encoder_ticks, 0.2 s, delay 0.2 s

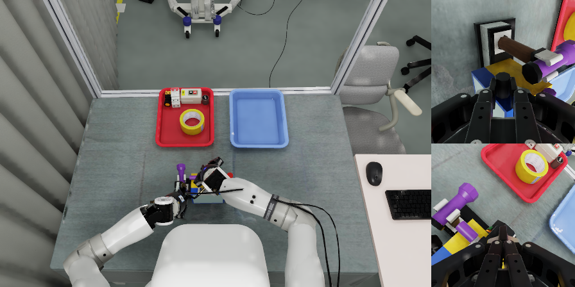R joints -60 -8 74 -80 48 22 60, 510 17 188, 59 22 -78, 65 -70 29, 0. L joints -35 28 -57 -101 95 29 57, 430 84 128, 57 -24 -78, 81 2 58, 19. Camera -14 -23 1292, 49 0 -87, 1 -100 0
1366,1957,2890,1141,2593,2299,2728,0,1650,2365,1401,897,3134,2382,2701,19

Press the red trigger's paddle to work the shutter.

1364,1955,2888,1137,2593,2300,2730,0,1649,2365,1401,897,3133,2382,2701,34
